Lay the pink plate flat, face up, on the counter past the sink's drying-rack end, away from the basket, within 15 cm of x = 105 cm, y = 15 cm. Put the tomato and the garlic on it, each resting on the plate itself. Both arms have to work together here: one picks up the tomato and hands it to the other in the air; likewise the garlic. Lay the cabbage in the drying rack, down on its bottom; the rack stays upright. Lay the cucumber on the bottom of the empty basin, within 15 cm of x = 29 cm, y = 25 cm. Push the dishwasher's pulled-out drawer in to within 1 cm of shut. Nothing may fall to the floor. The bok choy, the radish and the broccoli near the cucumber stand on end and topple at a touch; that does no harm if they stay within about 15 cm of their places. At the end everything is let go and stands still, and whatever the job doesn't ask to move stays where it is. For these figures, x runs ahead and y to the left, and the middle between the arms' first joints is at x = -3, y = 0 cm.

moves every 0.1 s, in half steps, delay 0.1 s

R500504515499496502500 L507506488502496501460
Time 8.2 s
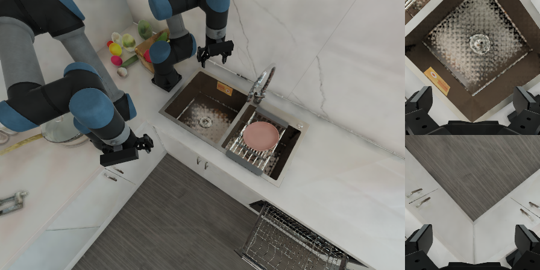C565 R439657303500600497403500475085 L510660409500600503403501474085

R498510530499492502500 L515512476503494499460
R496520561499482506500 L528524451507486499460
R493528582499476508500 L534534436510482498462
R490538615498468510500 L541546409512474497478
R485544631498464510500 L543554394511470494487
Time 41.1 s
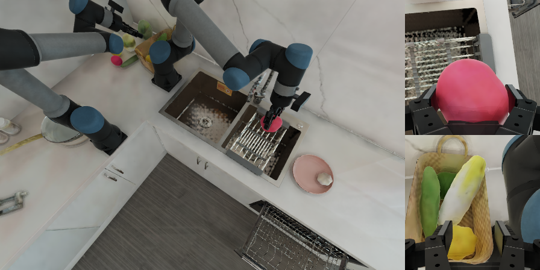C565 R411672477555575536567486427045 L571674339501595470432479430066

R388586552473496523500 L622574435497482471490
R392588549473496523500 L621574432497482471490
R398594550473498523500 L618572429496480470490
R402596551472498525500 L617570424494480469490
R421594547477500523500 L616568421492478468490
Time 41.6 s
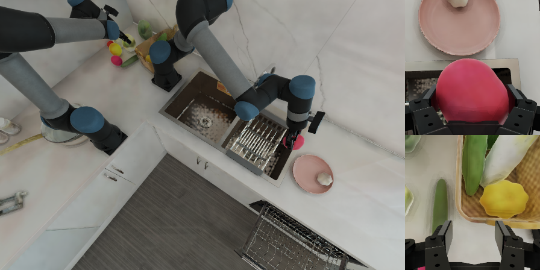C565 R386692488539590519572483432045 L599690325528591470441492420066

R439590541482498521500 L614570421491478466490
R466588524491500511500 L611570424490478467490
R481588514495500507500 L605572428488480467490
R494572504 L585570443490484472490
R495558502 L568570457492486477490
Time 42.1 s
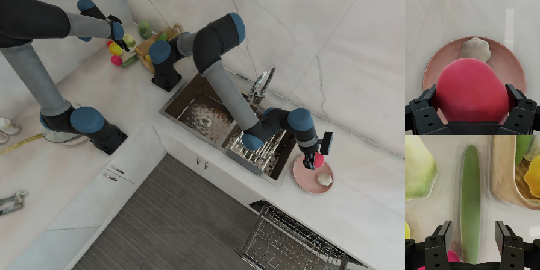C565 R377713495528595509573485434045 L625705308555578470454499411066

R497530501 L537574475497492488490
R498516499 L520580485498496495490
L501570494
L500554496
L497536497
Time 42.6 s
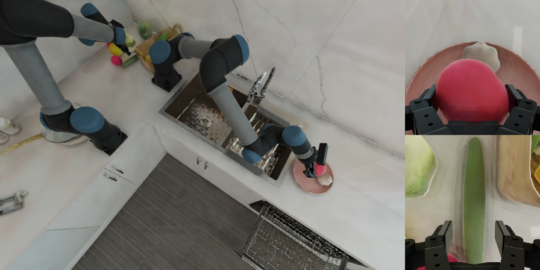C565 R376718495528595509573485434045 L633720304563572471459500409066

L497532497
L497520497
L496512498
L499506497500500500518
L499506497500500500518
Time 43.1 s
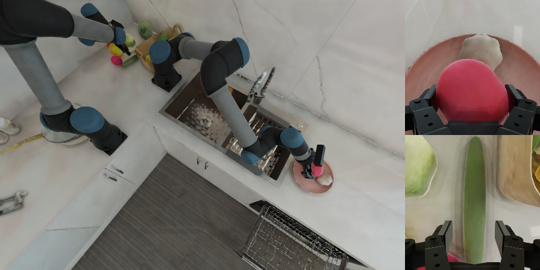C565 R376718495528596509573485434045 L632724304563572471459500409066

L499504497500500500518
L496504498500500500513
L496504498
hold
hold
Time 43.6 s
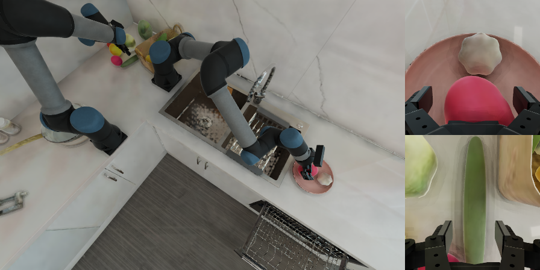C565 R376718495528596509574485434045 L632724304563572471459500409085

hold
hold
hold
R504512502 L497482501
R508524501 L497464503
R513536501 L493438506
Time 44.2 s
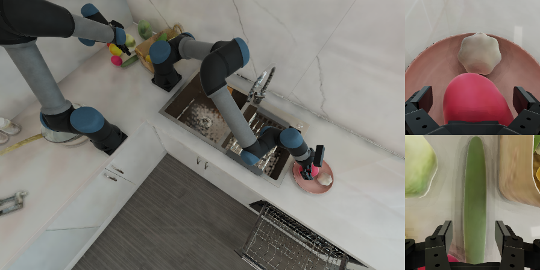C565 R376719495528596509574485434045 L632723304563572471459500409085

R513540501498502499500 L491422505
R514540502 L491406505500504500500
R514540502 L492400503500506500500
R514532502 L494380504500512500500
R511530500 L495360507500514500500
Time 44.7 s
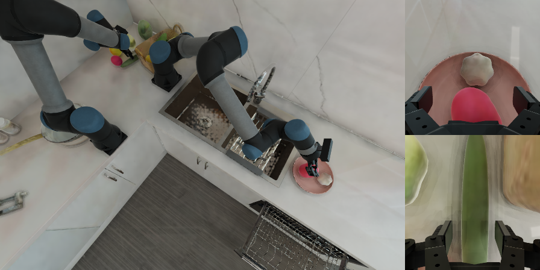C565 R379728496528596509573484434045 L630706305562572470456500410085

R509524499 L497342507498518499500
R509522499 L496338509498518499500
R506512501500500500460 L493336510496518498500
R503504499500500500460 L493336512497518497500
R501498498500500500460 L490334513497520497500
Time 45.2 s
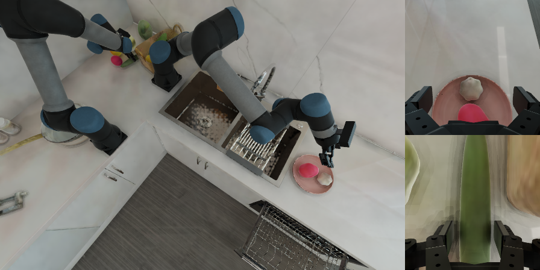C565 R380732496528595509573484434036 L628674306557572462444500417085

R499496497500502500472 L489334515497520497500
R499496497500502500474 L486334518495520496500
R499494497500500500475 L483336519493518495500
R501494498500500500475 L482348521496518494500
R501494498 L484362522496516494500
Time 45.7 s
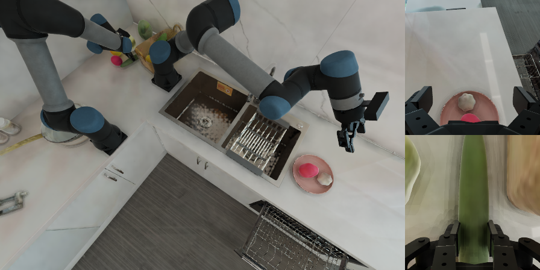C565 R380732496528595509573484434026 L625641308552570451432500426085

R503496499 L488396519496512494500
R503496499 L491422516495508496500
L495456511
L501472509
L501484507
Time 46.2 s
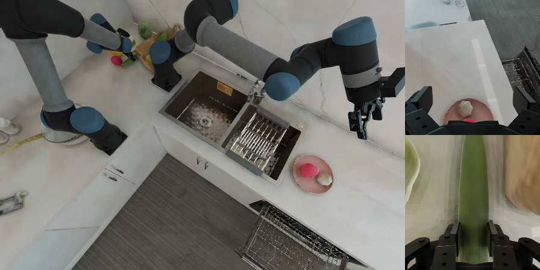C565 R380732496528595509573484433026 L622625310550568446427500432085

L501484507
L499488506
L499488506
L500490504
L501494503
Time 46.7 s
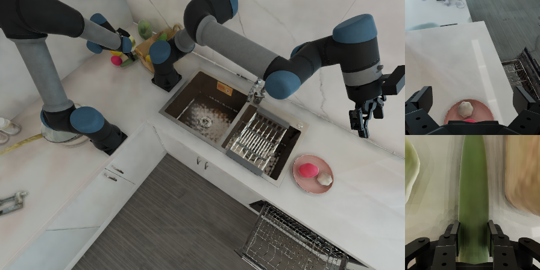C565 R380731496528595509573484433026 L622623311550568446427500432085

L501496503
hold
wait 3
R500492500500494500490
R500484500500486500490
R499466502500474500490
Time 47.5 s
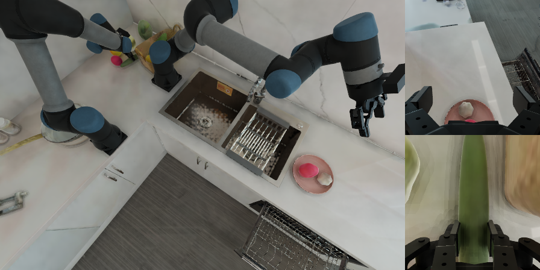C565 R380731496528595509574484435026 L622623311550567446427500432085

R499456502500464500490
R499446502500462500490
R499444502500464500490
R499426502502476501490
R500410504503486499490
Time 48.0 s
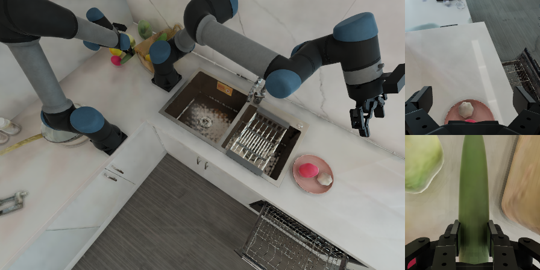C565 R380720496525596515588484456025 L622623311550567446427500432085

R503390503
R503382503
R507388475500510500490
R511400450503520499490
R510424404502532501490
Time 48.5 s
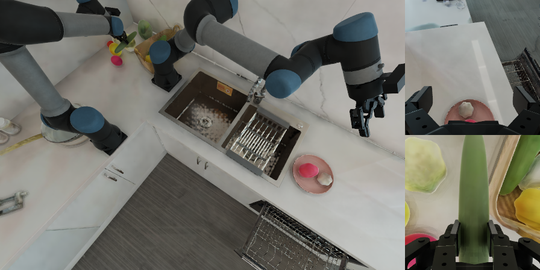C565 R381697493525595516588484456025 L622623311550567446427500432085

R509438378501534503490
R508458355498538506490
R507468353498536506490
R510488350495538507490
R514498350494538508490
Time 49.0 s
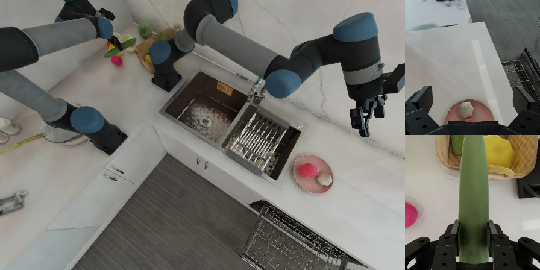C565 R383685464526596508573486433025 L622623311550567446427500432085

R527518355492542508490
R538532360491544507490
R560550371489548506490
R573556381489550506490
R590562397488552503490
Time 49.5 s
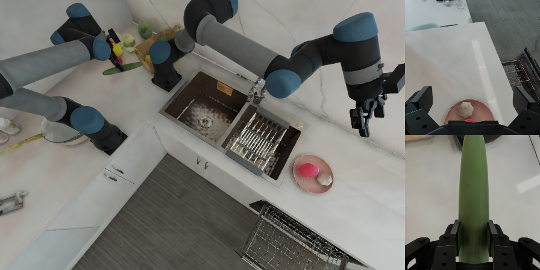C565 R391691432521598493547484413025 L622623311550567446427500432085

R597562405486552503490
R613560418487552501490
R620556428488552502490
R633550444492550499490
R635546454494546499490
